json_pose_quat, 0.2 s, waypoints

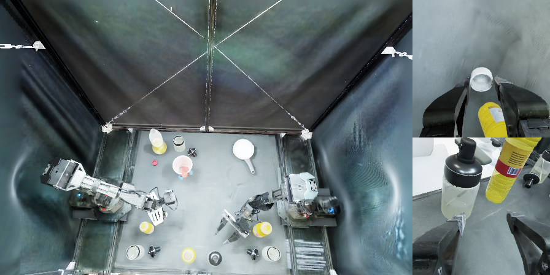R -163 -78 84, -69 68 -24, 62 73 28, 51. L -64 198 64, -8 -31 -95, -88 -42 21, 29. Camera -221 8 1250, 44 -1 -90, 3 -100 2
{"right": {"position": [-0.163, -0.078, 0.084], "rotation": [0.529, -0.188, -0.765, -0.315], "gripper": 0.051}, "left": {"position": [-0.064, 0.198, 0.064], "rotation": [0.155, 0.841, -0.515, 0.050], "gripper": 0.029}}

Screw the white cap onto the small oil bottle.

{"right": {"position": [-0.139, -0.073, 0.090], "rotation": [0.465, -0.176, -0.779, -0.381], "gripper": 0.050}, "left": {"position": [-0.057, 0.181, 0.073], "rotation": [0.231, 0.815, -0.524, 0.089], "gripper": 0.000}}
